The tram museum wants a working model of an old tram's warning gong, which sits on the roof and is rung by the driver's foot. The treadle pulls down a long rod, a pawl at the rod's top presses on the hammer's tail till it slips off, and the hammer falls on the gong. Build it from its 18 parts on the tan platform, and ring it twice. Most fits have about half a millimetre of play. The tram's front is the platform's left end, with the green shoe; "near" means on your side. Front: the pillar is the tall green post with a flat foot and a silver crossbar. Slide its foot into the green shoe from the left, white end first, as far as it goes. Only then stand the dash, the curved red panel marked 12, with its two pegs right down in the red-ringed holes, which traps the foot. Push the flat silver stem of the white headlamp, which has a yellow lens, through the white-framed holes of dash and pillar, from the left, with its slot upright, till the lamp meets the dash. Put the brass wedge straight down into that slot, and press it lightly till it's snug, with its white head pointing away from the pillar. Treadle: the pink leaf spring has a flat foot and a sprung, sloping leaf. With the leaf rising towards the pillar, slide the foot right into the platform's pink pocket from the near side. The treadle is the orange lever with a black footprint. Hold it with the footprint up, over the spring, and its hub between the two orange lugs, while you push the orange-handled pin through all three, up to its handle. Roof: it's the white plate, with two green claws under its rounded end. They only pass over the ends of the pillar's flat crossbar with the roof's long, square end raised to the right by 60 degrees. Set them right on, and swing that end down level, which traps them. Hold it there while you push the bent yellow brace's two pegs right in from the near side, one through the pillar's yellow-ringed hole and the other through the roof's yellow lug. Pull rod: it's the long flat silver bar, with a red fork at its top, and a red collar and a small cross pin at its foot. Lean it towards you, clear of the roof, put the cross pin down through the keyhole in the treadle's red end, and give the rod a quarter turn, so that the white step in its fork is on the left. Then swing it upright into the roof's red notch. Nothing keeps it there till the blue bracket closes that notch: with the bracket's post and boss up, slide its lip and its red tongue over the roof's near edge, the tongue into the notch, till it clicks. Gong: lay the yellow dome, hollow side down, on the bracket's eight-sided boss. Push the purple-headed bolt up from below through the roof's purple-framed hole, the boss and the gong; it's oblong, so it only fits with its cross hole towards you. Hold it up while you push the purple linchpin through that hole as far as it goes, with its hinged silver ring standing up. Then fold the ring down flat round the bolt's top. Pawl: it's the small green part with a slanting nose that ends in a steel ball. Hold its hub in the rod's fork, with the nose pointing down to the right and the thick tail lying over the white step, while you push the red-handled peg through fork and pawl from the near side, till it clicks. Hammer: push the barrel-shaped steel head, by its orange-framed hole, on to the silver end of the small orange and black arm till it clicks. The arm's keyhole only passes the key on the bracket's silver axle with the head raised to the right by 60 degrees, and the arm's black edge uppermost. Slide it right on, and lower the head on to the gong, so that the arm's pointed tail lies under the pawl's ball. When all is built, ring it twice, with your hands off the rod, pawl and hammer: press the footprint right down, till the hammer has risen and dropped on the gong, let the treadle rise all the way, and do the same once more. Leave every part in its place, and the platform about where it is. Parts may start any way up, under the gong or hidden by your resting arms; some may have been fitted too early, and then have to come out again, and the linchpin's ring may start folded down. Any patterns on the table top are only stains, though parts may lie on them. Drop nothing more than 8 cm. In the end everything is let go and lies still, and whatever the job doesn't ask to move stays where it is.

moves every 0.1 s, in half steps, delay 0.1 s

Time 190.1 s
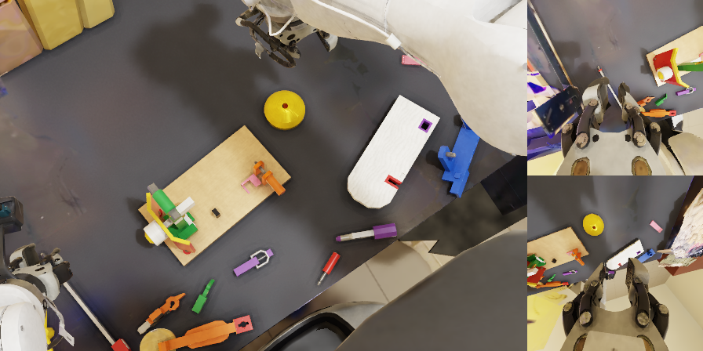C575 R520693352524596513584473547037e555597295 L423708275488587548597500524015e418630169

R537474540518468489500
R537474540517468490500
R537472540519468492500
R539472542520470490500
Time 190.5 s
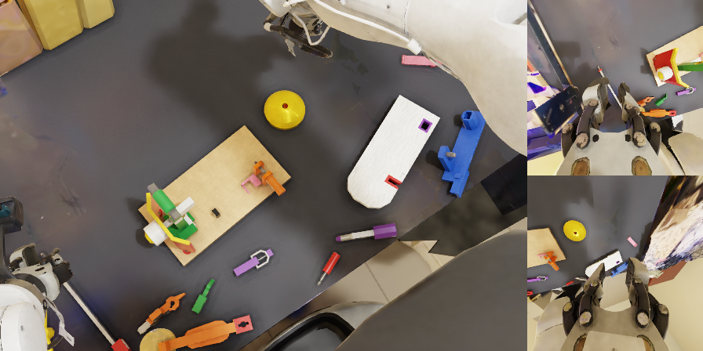C575 R527688361525591532568460561037e557591291 L423708275488587548597500524015e418630169

R540474540518470489500
R540476540517468490500
R540474540517468490500e532474491
R542474541518470489500
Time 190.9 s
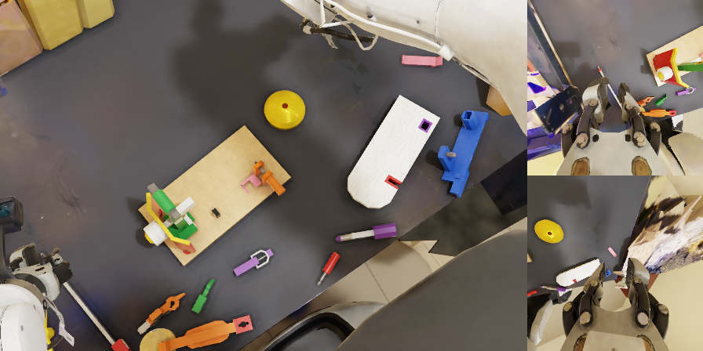C575 R535683370522584550549446569037e561585288 L423708275488587548597500524015e418630169

R538476539517470490500
R536478535514470491500
R534480531513474492500
R526486522509482494500
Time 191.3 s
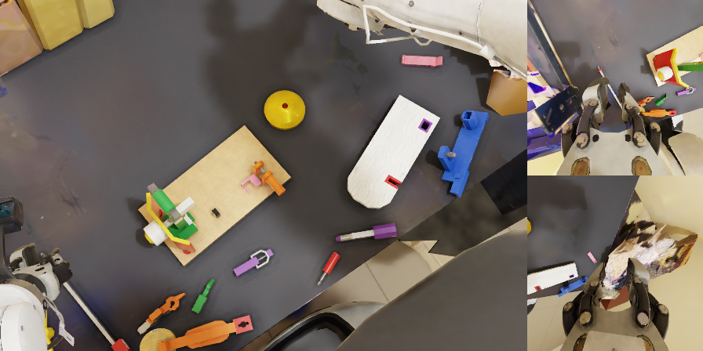C575 R541678378514576564529435570037e566581286 L423708275488587548597500524015e418630169

R522490517508482493500
R519490514506480495500
R519492512505482496500
R514492508504488498500
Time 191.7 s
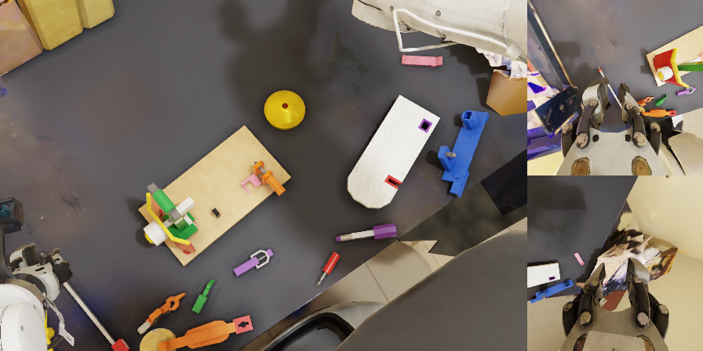C575 R545676381508572569517431570037e569579285 L423708275488587548597500524015e418630169

R514496505502486497500
R512496507504482495500
R515494506504480495500
R510496503502486497500e523494502
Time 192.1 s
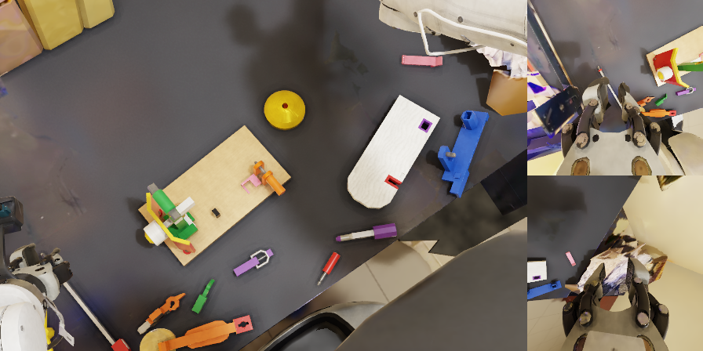C575 R546675382501570571506429570037e572578284 L423708275488587548597500524015e418630169

R513498500500482497500e532492501
R508498496498470496500
R510498497500480497500
R508498499
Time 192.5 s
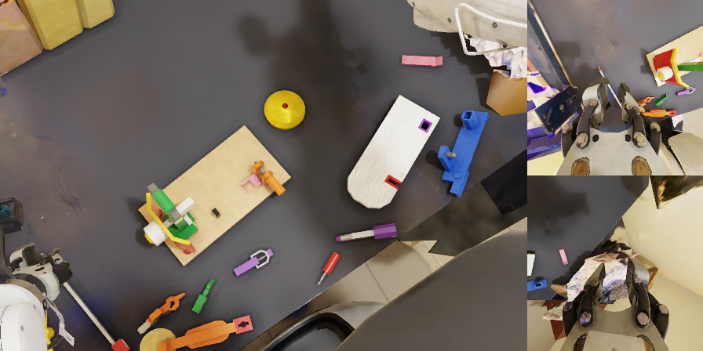C575 R548675382492570571493429570037e576576284 L423708275488587548597500524015e418630169

hold
hold
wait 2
R502502494497486498500
R504504488495470494500
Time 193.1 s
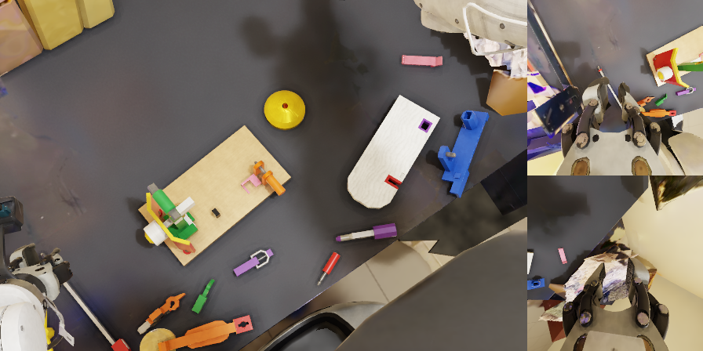C575 R548675381489571570489430570037e577576283 L423708275488587548597500524015e418630169

R510506487496466492500
R510508487496466492500
R510514487494464491500
R511518488494466491500
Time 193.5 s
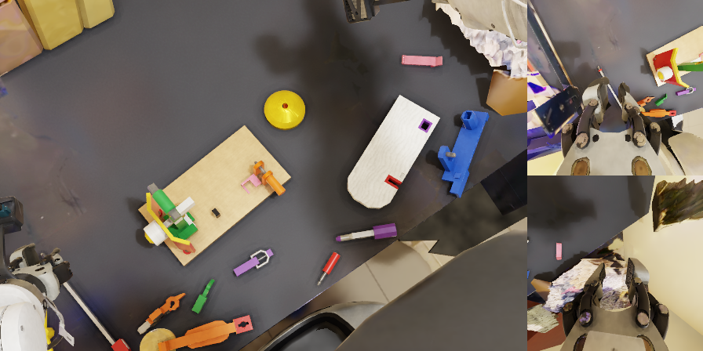C575 R549677378475574562466433566037e580575283 L423708275488587548597500524015e418630169

R513522492496466489500
R512524494497466488500
R514530498498466486500
R514532498498466486500e511516526
